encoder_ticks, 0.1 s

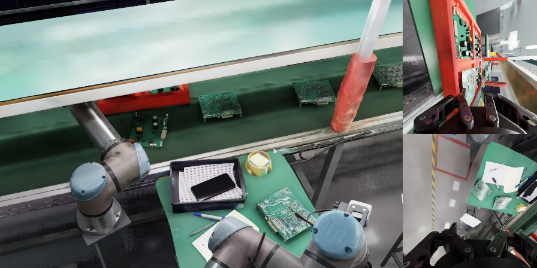R joints -71 -53 -112 -77 83 17, 368 -366 416, 48 3 -88, -1 100 2, 88. L joints 6 -167 -29 51 -44 63, 262 928 127, 77 -49 -40, 34 -21 91, 43. Camera -145 -543 1292, 37 56 -74, 84 -55 0
1237,1448,769,1167,2991,2246,88,2116,151,1718,2632,1548,2769,43

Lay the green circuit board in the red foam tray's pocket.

1237,1448,769,1167,2991,2246,88,2139,140,1788,2545,1506,2809,83
